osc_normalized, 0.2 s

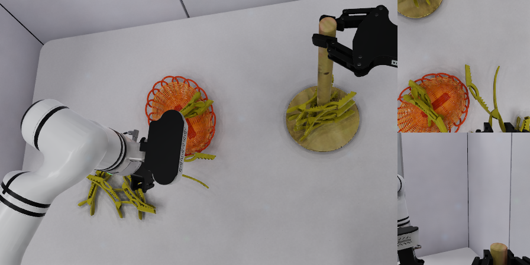R 467 -46 322, 39 91 -9, 92 -40 0, 22. L 354 247 103, 13 0 -99, -97 20 -13, 23. Camera 144 -12 863, 33 22 -92, 2 -97 -22

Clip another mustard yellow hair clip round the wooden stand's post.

[0.000, 0.000, 0.000, 0.000, 0.000, 0.000, 1.00, 0.015, -0.138, 0.025, -0.124, -0.012, 0.200, 0.67]
